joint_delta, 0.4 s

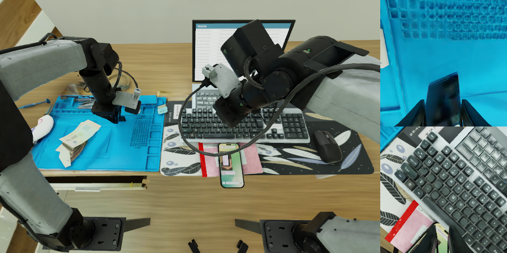R joints 36 90 80 -56 -4 -8, 294 -75 179, 29 28 -92, 70 -72 0, 12. L joints -6 117 89 -71 -1 83, 346 264 58, -15 3 -99, -99 -2 14, 32. Camera 55 0 564, 45 2 -89, 1 -100 -1

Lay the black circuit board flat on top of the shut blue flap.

R500500500500500500499 L471593679468507486493
